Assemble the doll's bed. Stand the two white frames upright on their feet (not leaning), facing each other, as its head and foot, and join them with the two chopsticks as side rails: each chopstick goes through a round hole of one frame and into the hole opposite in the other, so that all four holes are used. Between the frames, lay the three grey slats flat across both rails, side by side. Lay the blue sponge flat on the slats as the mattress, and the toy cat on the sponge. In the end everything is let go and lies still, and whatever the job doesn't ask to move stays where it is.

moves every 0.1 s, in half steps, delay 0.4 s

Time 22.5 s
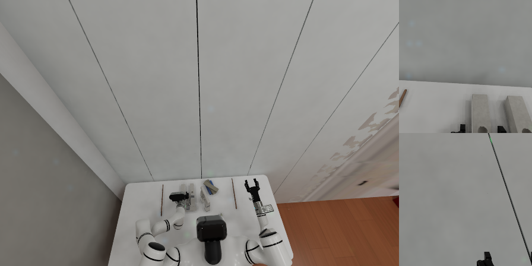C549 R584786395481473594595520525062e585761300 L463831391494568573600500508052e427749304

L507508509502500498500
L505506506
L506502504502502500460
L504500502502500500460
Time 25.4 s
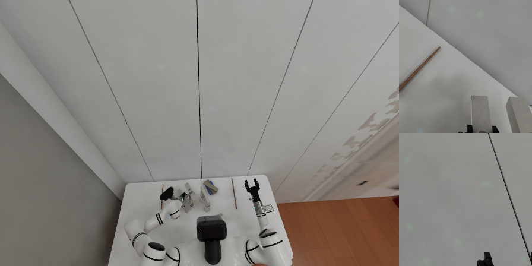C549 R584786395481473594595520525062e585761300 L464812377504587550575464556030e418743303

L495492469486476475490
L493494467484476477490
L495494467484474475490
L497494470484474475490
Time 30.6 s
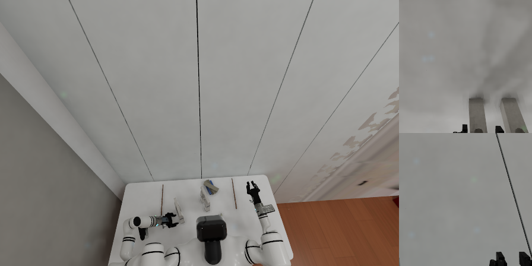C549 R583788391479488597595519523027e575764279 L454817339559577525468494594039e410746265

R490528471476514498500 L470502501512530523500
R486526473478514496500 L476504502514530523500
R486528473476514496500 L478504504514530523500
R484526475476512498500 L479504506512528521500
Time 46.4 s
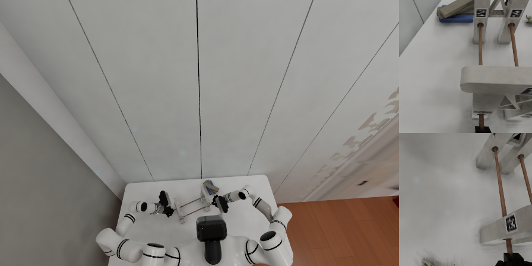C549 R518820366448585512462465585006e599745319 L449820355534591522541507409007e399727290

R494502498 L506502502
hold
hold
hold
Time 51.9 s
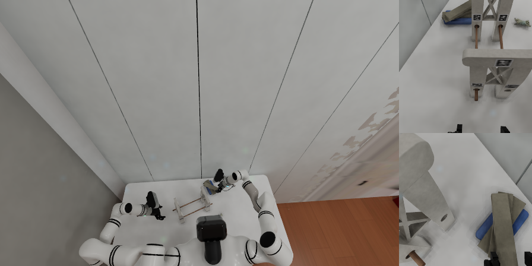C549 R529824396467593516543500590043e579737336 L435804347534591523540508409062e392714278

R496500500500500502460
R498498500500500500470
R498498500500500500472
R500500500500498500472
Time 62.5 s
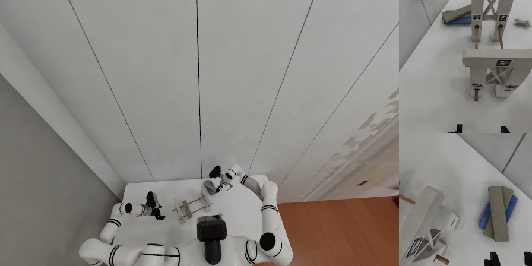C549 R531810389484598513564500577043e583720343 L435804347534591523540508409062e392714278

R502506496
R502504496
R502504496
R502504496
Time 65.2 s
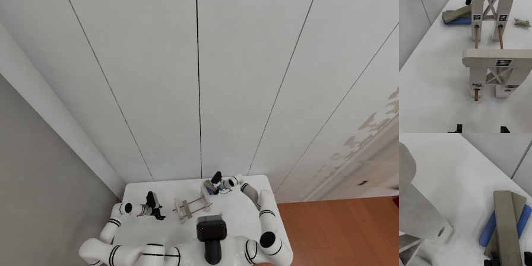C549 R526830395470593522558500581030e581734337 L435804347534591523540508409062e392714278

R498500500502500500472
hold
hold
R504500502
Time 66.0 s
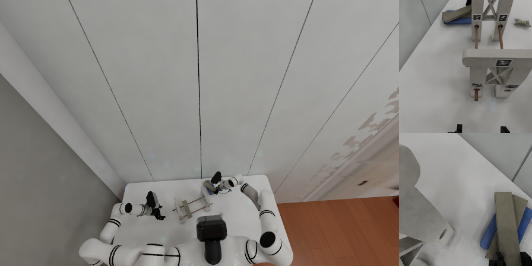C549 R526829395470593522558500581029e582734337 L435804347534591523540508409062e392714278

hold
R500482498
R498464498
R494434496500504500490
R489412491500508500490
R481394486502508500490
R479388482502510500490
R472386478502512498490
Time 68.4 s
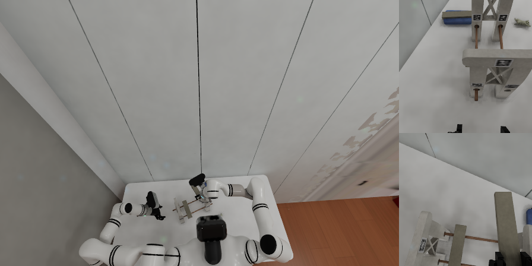C549 R495787364480594529585502553029e564717345 L435804347534591523540508409062e392714278

R485564461500508500490
R489558461502506498490
R492536473
R492532479500502500490
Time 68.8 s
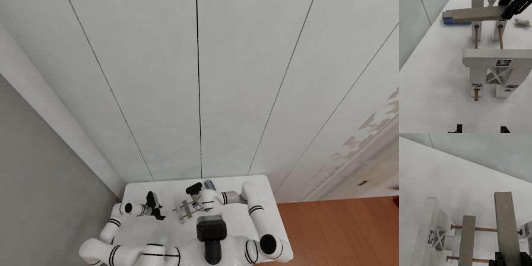C549 R491799357482593531588501547029e558724342 L435804347534591523540508409062e392714278

R493534487
R494534481500502500490
R495522488e486494499
R495518494e488486503
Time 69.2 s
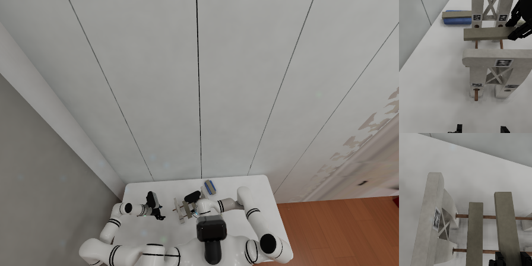C549 R490808352484593533590500544029e554730338 L435804347534591523540508409062e392714278

R496514502502500498490
R498514502
R494514496
R494512498
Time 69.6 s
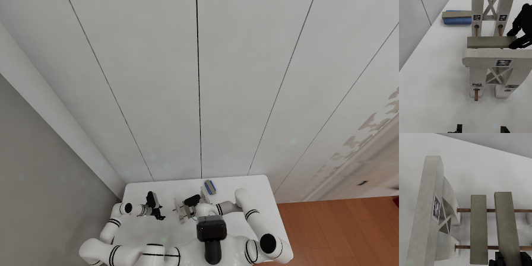C549 R489813350484593533590500543029e552732337 L435804347534591523540508409062e392714278

R496514498e492488503
R498514500e492484505
R498506502
hold
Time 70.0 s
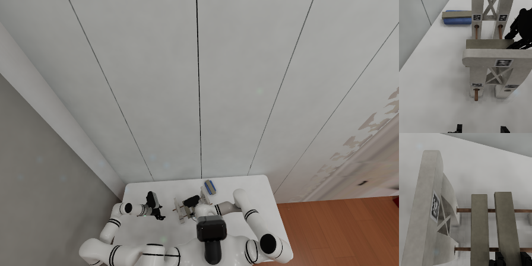C549 R489816350485593534591499542029e551731337 L435804347534591523540508409062e392714278

hold
hold
hold
R500500500500502500514
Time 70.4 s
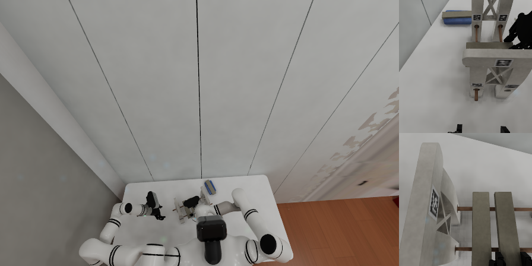C549 R488818350485593534591499542029e550730337 L435804347534591523540508409062e392714278

R500500500500502500507
hold
hold
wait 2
R502484498
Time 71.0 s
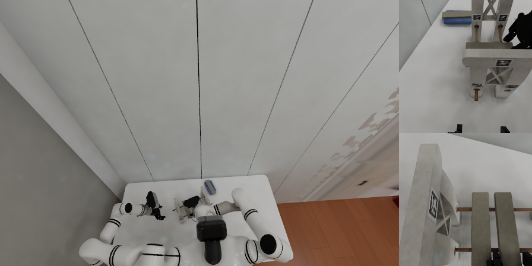C549 R488818350485593534591499542036e550729337 L435804347534591523540508409062e392714278

R504466496
R507442509496498500500
R512424521492498499500
R517408540492500497500
R522400546492500497500
R530400551492502497500
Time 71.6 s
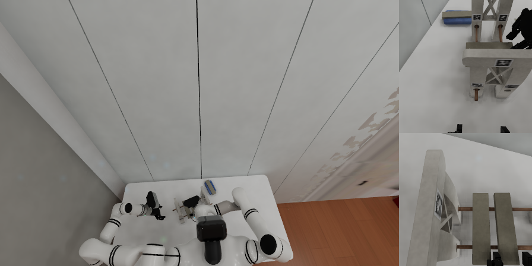C549 R489812349485594532590500543036e551726339 L435804347534591523540508409062e392714278

R540406550492502495500
R548426548494502498500
R554442547496502498500
R562468545496502498500
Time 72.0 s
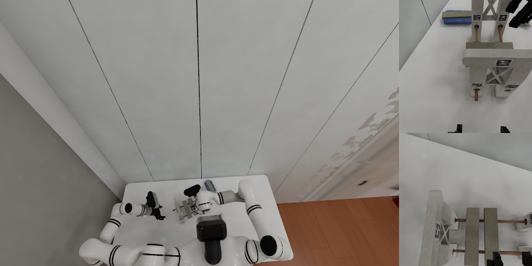C549 R493792356486596525590501544036e556715344 L435804347534591523540508409062e392714278

R561484543496502498500
R563502539494504498508
R559512539496504500508
R555526537496504500505
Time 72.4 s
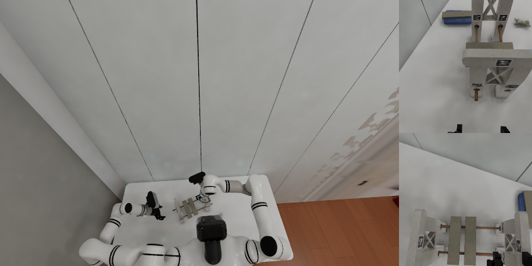C549 R502780365488597522589501545036e564707347 L435804347534591523540508409062e392714278

R549536534
R544548530498502498500
R540554527
R530560523
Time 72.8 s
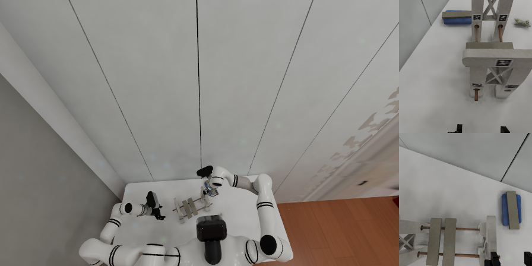C549 R514782373489598519590501544043e573708347 L435804347534591523540508409062e392714278

R522566520498502498500
R519568518
R513562515
R509540507
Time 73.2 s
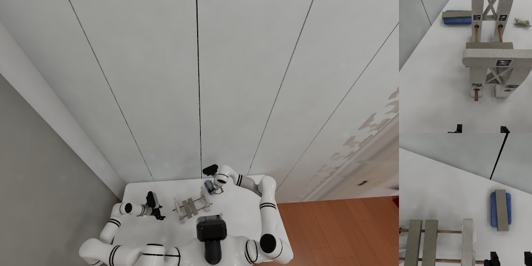C549 R521792379490598519590501544043e578713346 L435804347534591523540508409062e392714278

R505534506e499528492
R505536508e497530492
R505536506
R503528506
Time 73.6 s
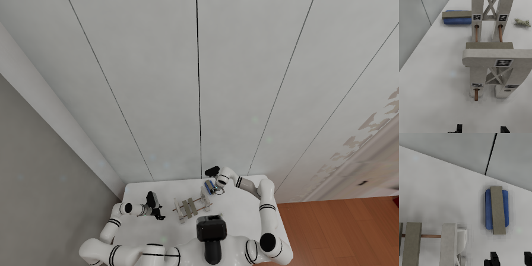C549 R524804382491598518590500543043e579719344 L435804347534591523540508409062e392714278

R504518504
R504514502
R502516502502498500500
R504518502
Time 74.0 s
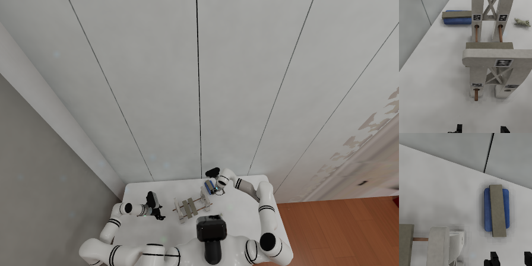C549 R525810384491598518590500543043e578723343 L435804347534591523540508409062e392714278

R504516502
R504516504
R504514504
R502508500
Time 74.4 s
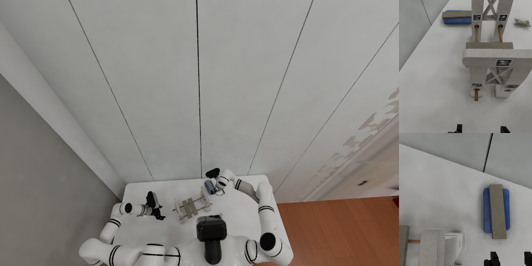C549 R525813384491598518590500544043e578724343 L435804347534591523540508409062e392714278

hold
hold
hold
hold
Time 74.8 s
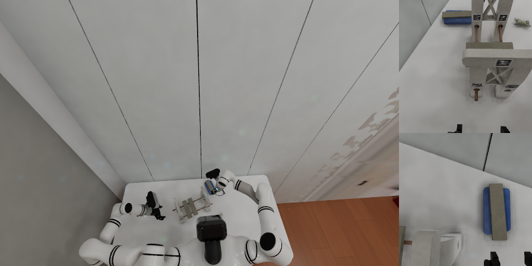C549 R525815385491598518590500544043e578726342 L435804347534591523540508409062e392714278

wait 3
R497516508506500502500
R493530515512500505500
R493544517513500507500
R490546519513498507500
R495538514510500505500
R495530512508500505500
R495526512506500502500
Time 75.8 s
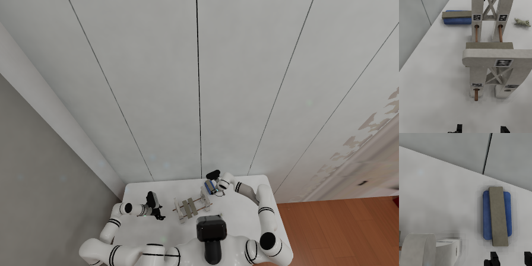C549 R524820388488596526590500544043e579729340 L435804347534591523540508409062e392714278

R497524510504500502500
R495518508
R499516506504500500500
R498508504
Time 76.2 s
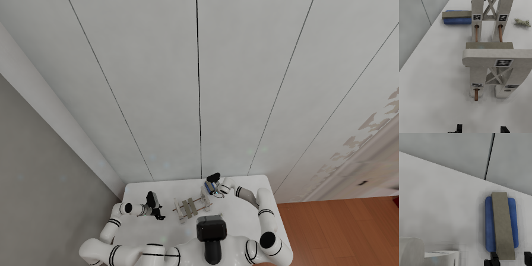C549 R523827391485594531590500544043e579734338 L435804347534591523540508409062e392714278

R498508502
R498512504
R498514506
R498508504
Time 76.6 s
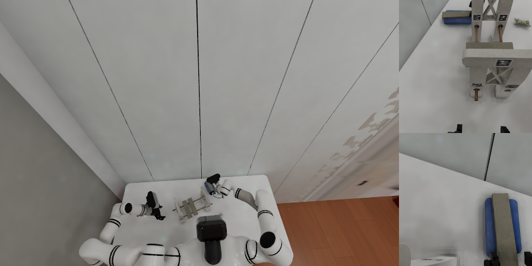C549 R522830392484593533590499544043e578736337 L435804347534591523540508409062e392714278

R496502502500500502460
R498500502500500500460
R500500500500500500470
R500500500500500500471
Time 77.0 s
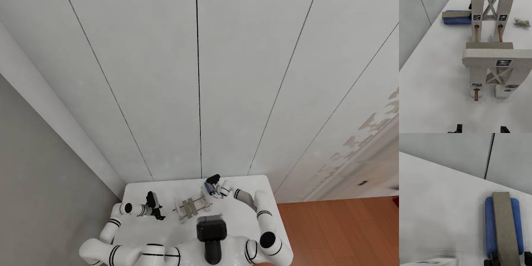C549 R522832393484593534590499544043e577737336 L435804347534591523540508409062e392714278

R500500500500500500472
R502500500500500500472
hold
hold
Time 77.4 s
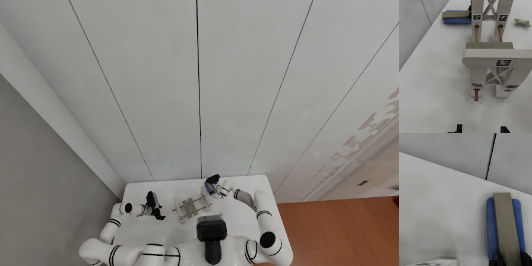C549 R522832393484593534590500544029e577736337 L435804347534591523540508409062e392714278

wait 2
R500482500
R500464498
R497432494
R493408491
R489392487
R491386483500502498490
R486384477
R480384474e493458517
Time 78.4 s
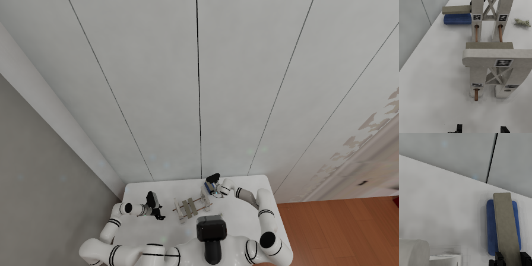C549 R521820390483593533590500544029e580731339 L435804347534591523540508409062e392714278

R471392465502502500490e479464516
R465402459
R454424454498498498490
R448442455
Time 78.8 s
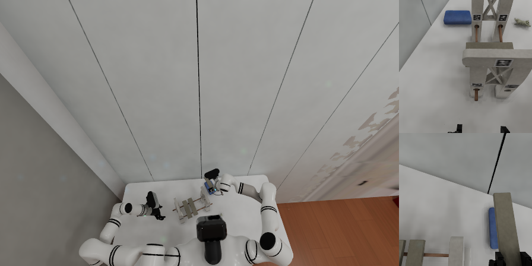C549 R518797385484593533590500543029e581721343 L435804347534591523540508409062e392714278

R444468451
R442488451498498500490
R446508451
R448520451498500498490
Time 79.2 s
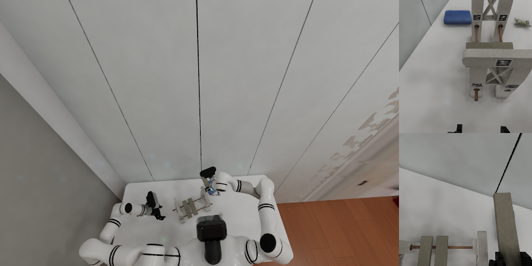C549 R510781376486593532591500541029e573715345 L435804347534591523540508409062e392714278

R456534454
R460542456498498500490
R469552459
R475558464500500500490
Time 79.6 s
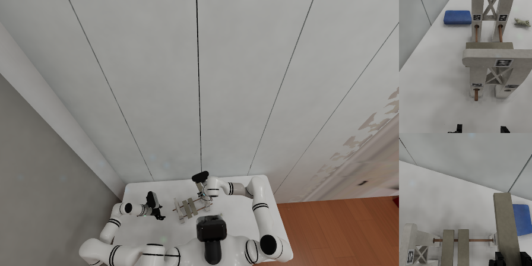C549 R500782366486594531591500540029e563715345 L435804347534591523540508409062e392714278

R487564467
R493564469
R506564476502502502490
R512560479504500502490
